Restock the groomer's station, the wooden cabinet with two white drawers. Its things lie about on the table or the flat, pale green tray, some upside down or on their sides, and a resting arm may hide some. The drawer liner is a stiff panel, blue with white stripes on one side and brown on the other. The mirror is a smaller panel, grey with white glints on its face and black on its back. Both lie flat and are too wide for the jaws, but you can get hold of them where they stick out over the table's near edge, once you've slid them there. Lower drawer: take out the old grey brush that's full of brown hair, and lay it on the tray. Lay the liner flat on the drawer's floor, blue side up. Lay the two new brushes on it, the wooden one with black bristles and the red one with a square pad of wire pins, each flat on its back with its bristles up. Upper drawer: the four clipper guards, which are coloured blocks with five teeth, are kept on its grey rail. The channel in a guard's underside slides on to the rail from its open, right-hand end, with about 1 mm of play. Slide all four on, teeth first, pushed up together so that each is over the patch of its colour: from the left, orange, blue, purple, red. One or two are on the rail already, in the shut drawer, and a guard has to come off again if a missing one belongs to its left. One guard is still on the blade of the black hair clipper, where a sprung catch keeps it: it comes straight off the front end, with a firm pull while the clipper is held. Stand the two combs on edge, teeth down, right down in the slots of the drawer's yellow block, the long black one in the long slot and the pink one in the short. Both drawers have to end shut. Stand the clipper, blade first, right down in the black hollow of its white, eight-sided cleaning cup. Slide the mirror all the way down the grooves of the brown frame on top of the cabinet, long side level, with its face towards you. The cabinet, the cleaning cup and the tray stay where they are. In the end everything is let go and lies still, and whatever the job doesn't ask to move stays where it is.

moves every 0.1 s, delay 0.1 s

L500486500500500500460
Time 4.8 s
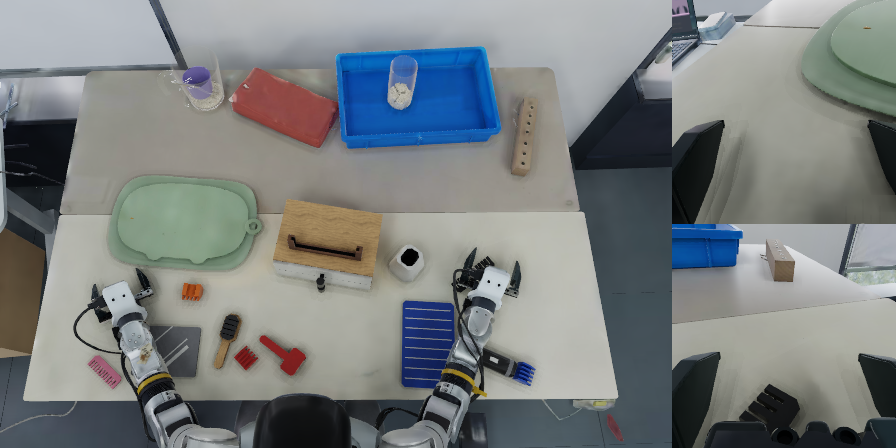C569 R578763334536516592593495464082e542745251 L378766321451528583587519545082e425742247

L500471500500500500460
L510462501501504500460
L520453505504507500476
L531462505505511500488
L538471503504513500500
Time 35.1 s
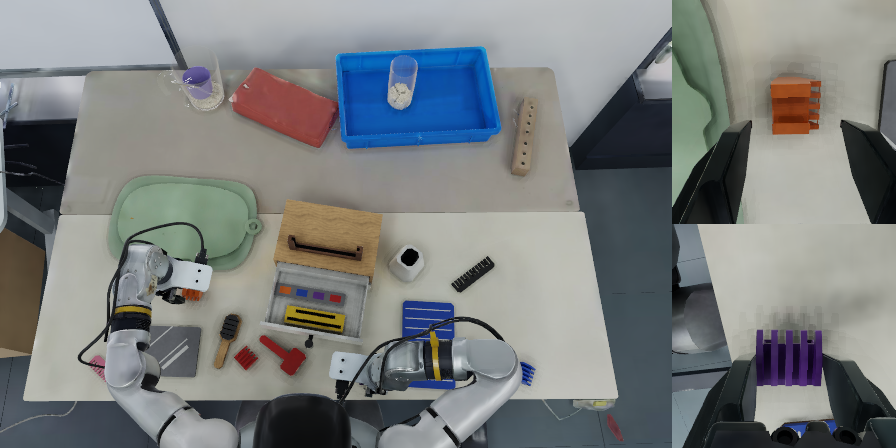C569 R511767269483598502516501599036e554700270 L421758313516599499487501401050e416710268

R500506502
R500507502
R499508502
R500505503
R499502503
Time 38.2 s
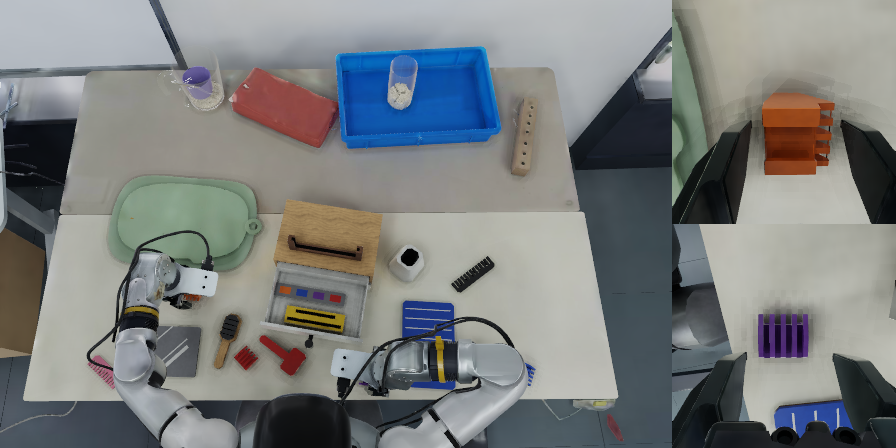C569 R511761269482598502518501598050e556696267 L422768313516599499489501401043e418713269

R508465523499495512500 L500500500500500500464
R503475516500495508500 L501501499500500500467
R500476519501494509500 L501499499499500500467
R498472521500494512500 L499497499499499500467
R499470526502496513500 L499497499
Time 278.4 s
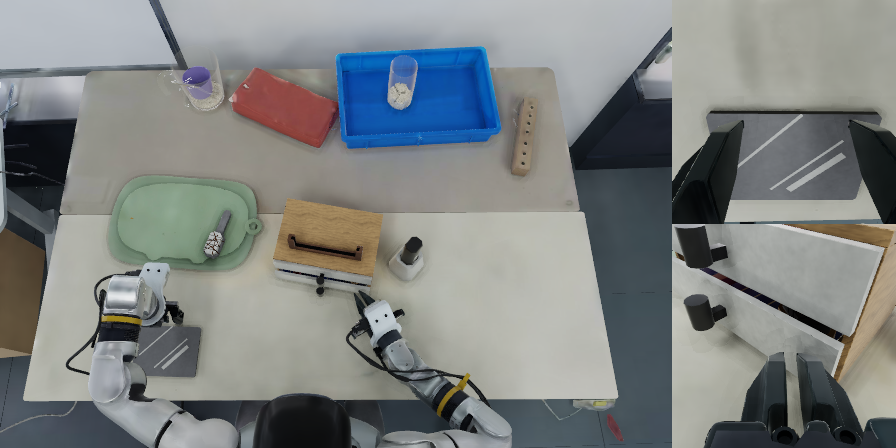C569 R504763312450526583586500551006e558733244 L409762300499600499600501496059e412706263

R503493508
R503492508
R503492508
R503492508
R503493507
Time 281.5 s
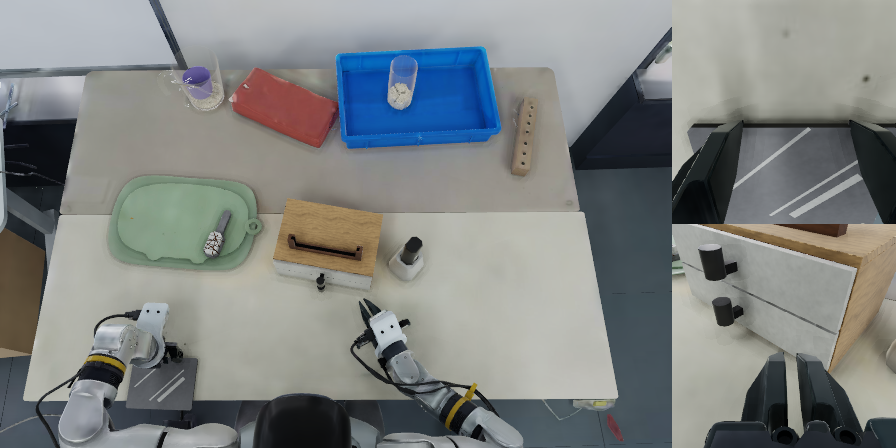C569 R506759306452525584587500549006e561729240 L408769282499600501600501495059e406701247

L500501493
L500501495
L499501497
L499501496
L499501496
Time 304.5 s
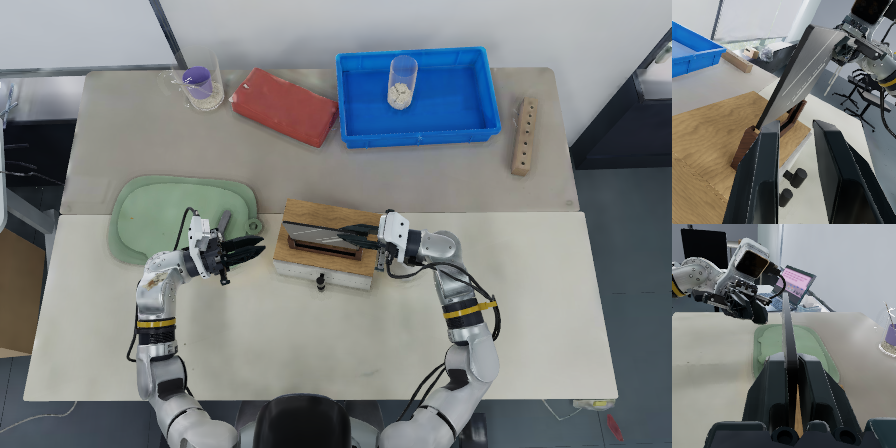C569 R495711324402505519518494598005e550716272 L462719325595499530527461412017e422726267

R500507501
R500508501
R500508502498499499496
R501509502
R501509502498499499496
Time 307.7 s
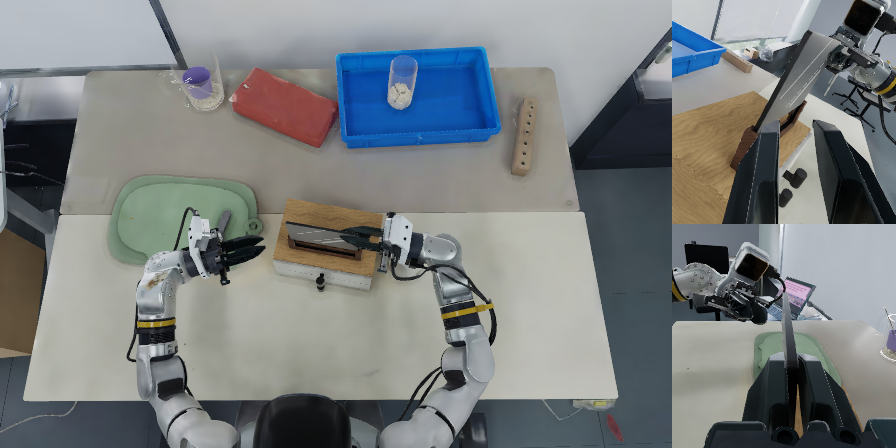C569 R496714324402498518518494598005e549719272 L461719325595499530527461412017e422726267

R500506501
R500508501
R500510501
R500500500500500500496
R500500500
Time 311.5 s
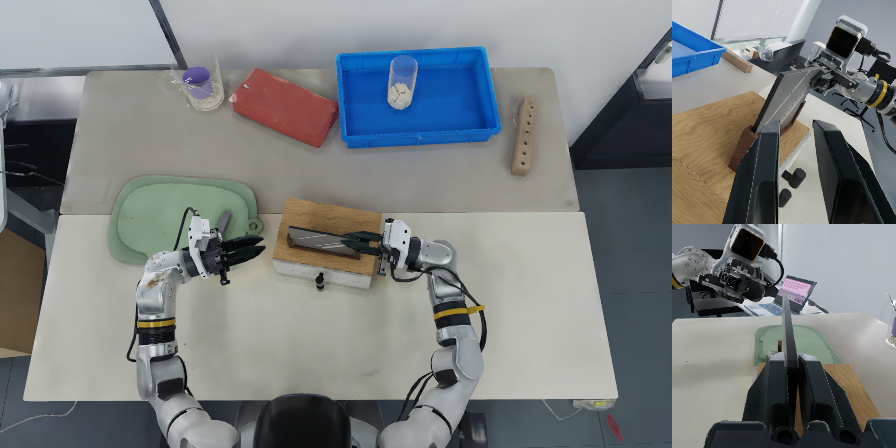C569 R497723326402497518518499598005e546723272 L461719325595499530527461412017e422726267

hold
hold
R501499499500499499514
R502499499500499500514
R511494498500499500511
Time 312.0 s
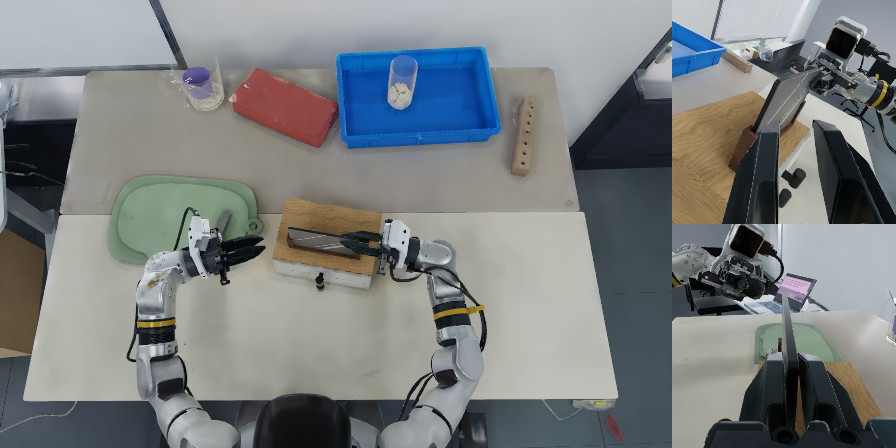C569 R496724325402498518518499598012e546723272 L461719325595499530527461412017e422726267

R520488498
R529481494
R530478492
R523481492
R515483490501500503500
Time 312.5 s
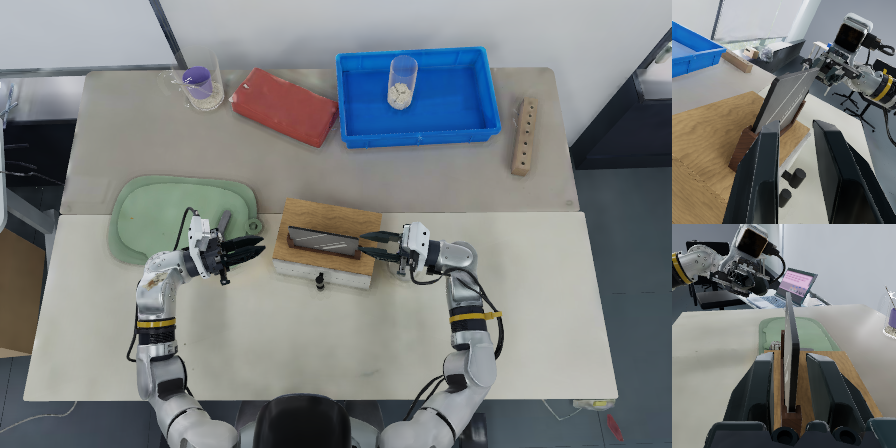C569 R506721323402500518518500598018e551721269 L461719325595499530527461412017e422726267

R513485490
R513485490
R510485492502500503500
R509487493502500502500
R508488494
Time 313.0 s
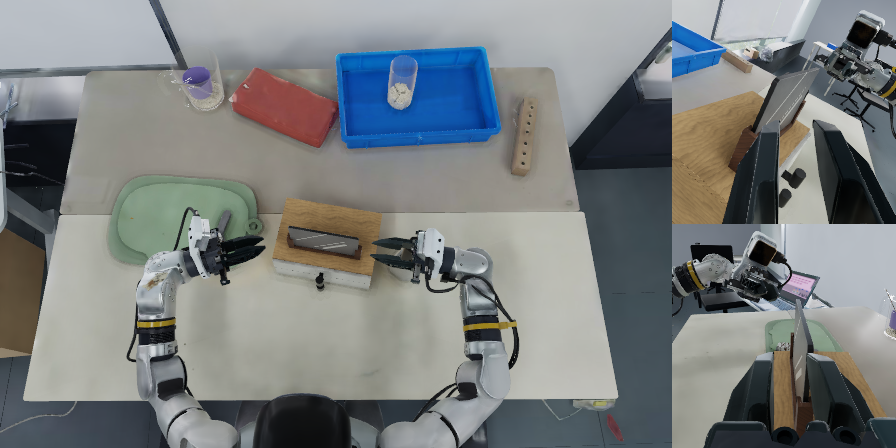C569 R510718319401500517517500599018e555719265 L461719325595499530527461412017e422726267

R508489495
R508489495502501502500
R508489495502501502500
R507490496502501502500
R505491499502501503500
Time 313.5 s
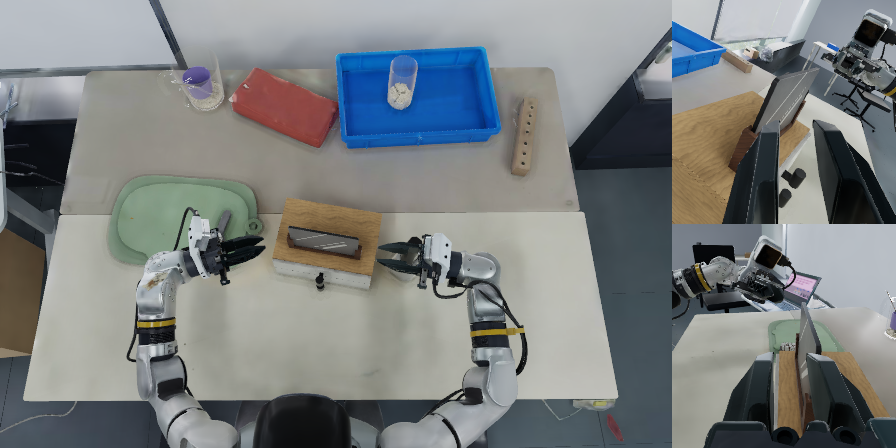C569 R513716316401500517517500599018e557718263 L461719325595499530527461412017e422726267

R504493500
R504493501
R503494501
R503493501
R503495501
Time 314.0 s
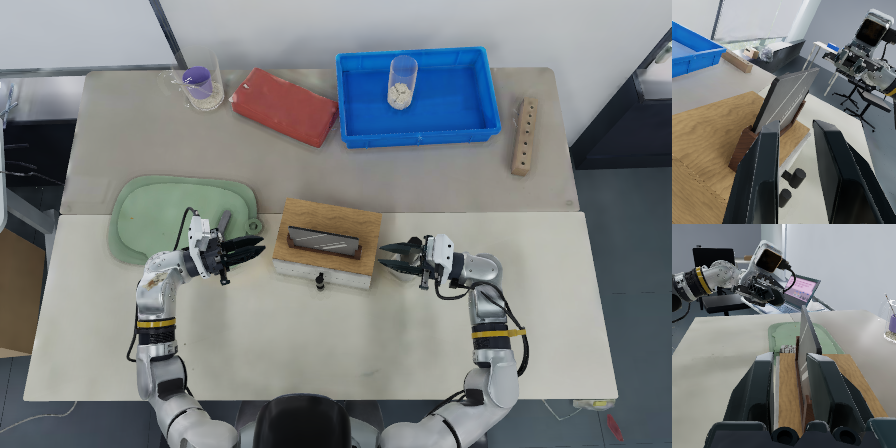C569 R513715316402498517517500599018e558718262 L461719325595499530527461412017e422726267

R502497501
R502499501
hold
hold
hold
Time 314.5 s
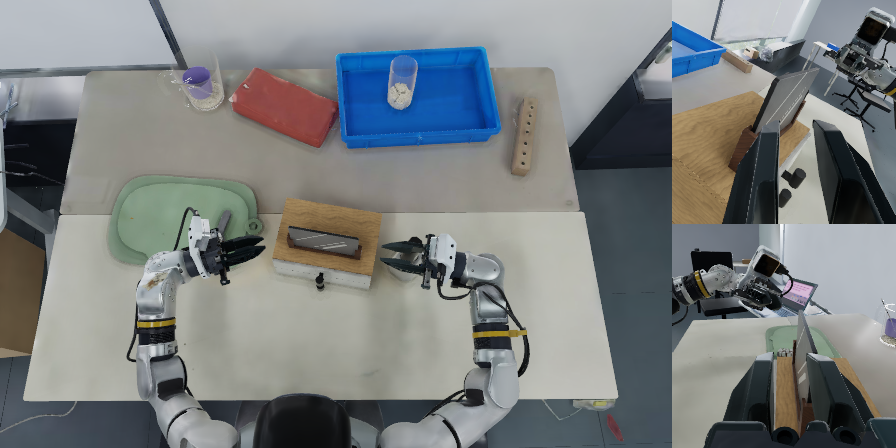C569 R514714316402497518518499598018e558718262 L461719325595499530527461412017e422726267

hold
hold
hold
hold
hold
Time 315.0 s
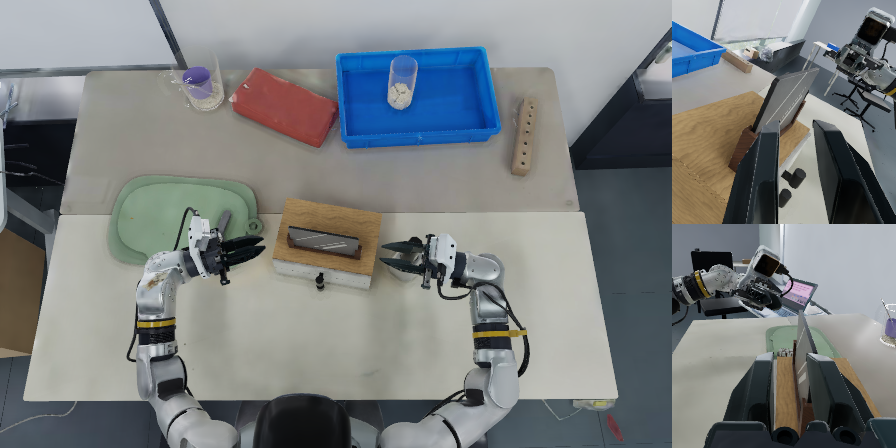C569 R514714316402497518518499598018e558718262 L461719325595499530527461412017e422726267

hold
hold
hold
hold
hold
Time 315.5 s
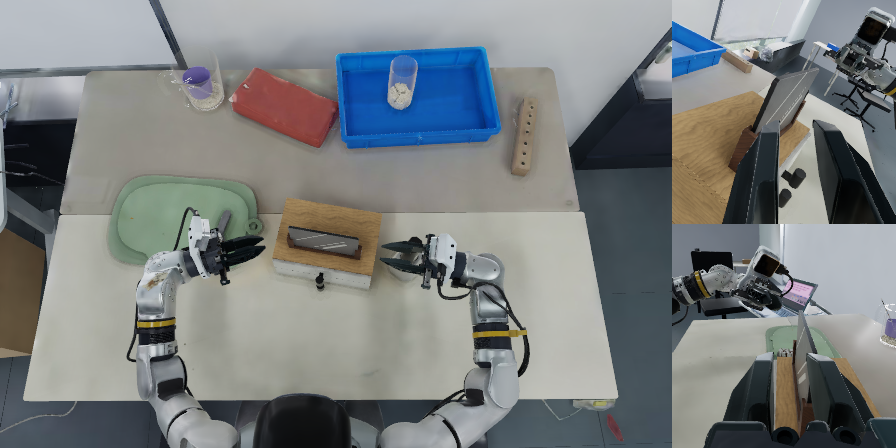C569 R514714316402497518518499598018e558718262 L461719325595499530527461412017e422726267

hold
hold
hold
hold
hold
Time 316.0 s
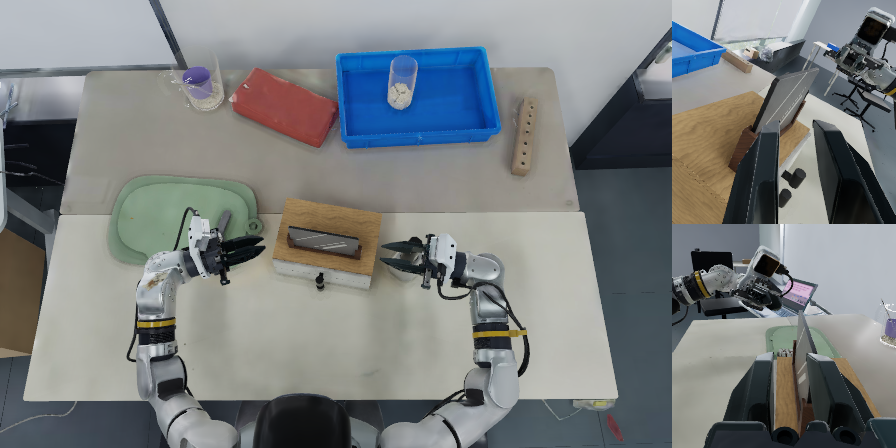C569 R514714316402497518518499598018e558718262 L461719325595499530527461412017e422726267

done
